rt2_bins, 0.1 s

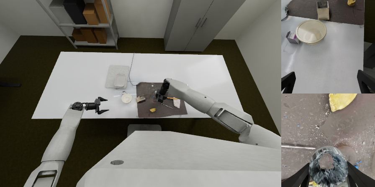R 414 -121 66, -33 11 -94, 33 94 -1, 50. L 327 356 135, 21 -79 -58, -96 -27 1, 89. Base. Head 0 69. Camera 159 62 894, 35 0 -94, 2 -100 0

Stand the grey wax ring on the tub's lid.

0 128 128 130 128 128 128 128 128 128 128 128 128 128 0 128 128 128 128 128
